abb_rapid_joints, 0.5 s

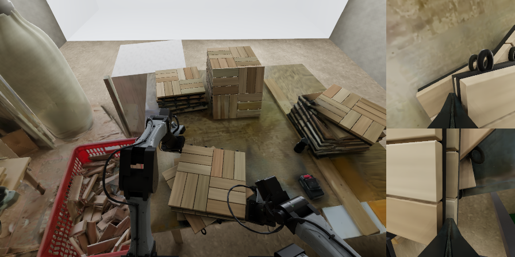R joints 23 51 33 -53 -12 34, 158 -128 89, 23 31 -92, -12 -93 -35, 0. L joints -4 125 103 -59 21 7, 450 135 81, 12 -37 -92, -25 -91 34, 0. Camera -69 63 825, 66 1 -75, 1 -100 -1
T_ROB_R: MoveAbsJ [22.6,50.8,33.1,-52.7,-11.6,33.8], vmax, fine, tool0;
T_ROB_R: g_MoveTo 0.0;
T_ROB_L: MoveAbsJ [-4.3,124.6,102.9,-59.3,21.3,7.0], vmax, fine, tool0;
T_ROB_L: g_MoveTo 0.0;

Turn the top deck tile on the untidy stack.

T_ROB_R: MoveAbsJ [19.1,49.8,33.2,-53.0,-12.5,30.5], vmax, fine, tool0;
T_ROB_L: MoveAbsJ [-2.9,125.1,104.2,-60.9,22.6,8.7], vmax, fine, tool0;
